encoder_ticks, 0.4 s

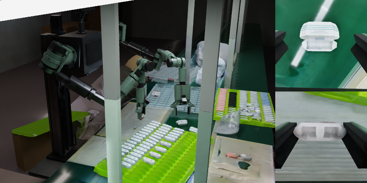R joints 151 -98 -109 -81 30 131 53, 381 -77 72, 1 1 -100, 0 -100 -1, 54. L joints 11 94 -25 -43 -71 80 6, 606 50 55, 8 -15 -99, -88 -47 0, 74. Camera 938 -1677 846, -32 88 -34, 94 34 0
3763,928,806,1126,2385,3535,2655,54,2171,3116,1762,1562,1245,2957,2112,74

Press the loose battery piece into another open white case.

3740,974,868,1083,2362,3575,2736,50,2176,3122,1766,1563,1252,2950,2098,75
